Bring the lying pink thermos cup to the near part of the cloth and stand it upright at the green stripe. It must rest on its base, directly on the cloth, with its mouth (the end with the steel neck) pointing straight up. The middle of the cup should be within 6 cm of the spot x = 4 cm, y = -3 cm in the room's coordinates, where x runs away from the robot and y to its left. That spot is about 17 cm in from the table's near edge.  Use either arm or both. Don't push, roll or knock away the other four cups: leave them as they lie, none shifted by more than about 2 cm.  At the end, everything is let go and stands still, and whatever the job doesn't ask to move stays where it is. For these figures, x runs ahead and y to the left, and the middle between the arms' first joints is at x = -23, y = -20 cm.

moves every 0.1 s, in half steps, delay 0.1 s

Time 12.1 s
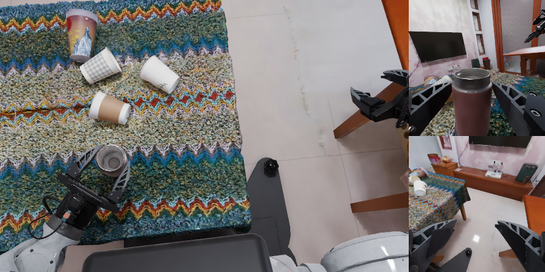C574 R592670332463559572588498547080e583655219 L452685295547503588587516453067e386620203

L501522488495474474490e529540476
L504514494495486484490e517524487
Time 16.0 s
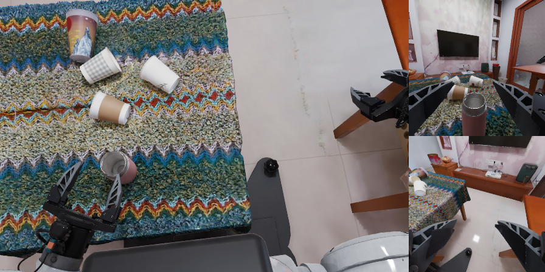C574 R592670332463559572588498547080e583655219 L449670284532500595595500468077e382608206

hold
hold
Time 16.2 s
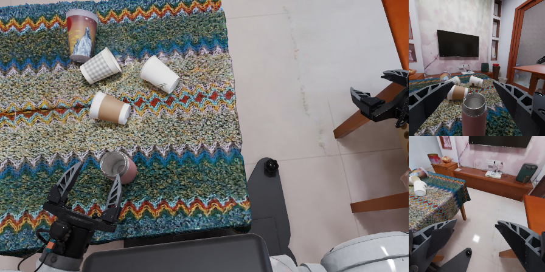C574 R592670332463559572588498547080e583655219 L449670284532499595595500468077e382608205

hold
hold
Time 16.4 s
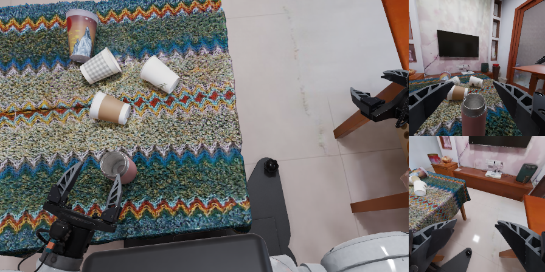C574 R592670332463559572588498547080e583655219 L449670284533499595595500467077e382608205

hold
hold
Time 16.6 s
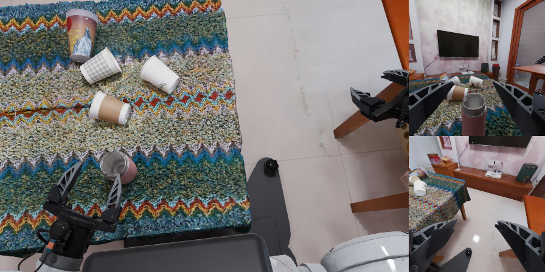C574 R592670332463559572588498547080e583655219 L449670284533499595595500467077e382608205

hold
hold
